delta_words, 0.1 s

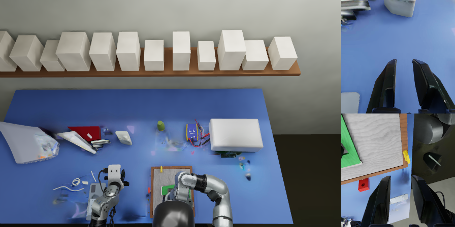R -33 991 78, -34 92 -19, -12 -24 -96, 26. L -236 1013 234, 0 66 76, 100 0 0, 20. Camera 1095, -1 89 46, 100 1 0

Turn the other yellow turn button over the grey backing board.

R left 15 down 24 near 18 tipaway 6 ccw 18 tipright 6 close 1 L right 0 open 1
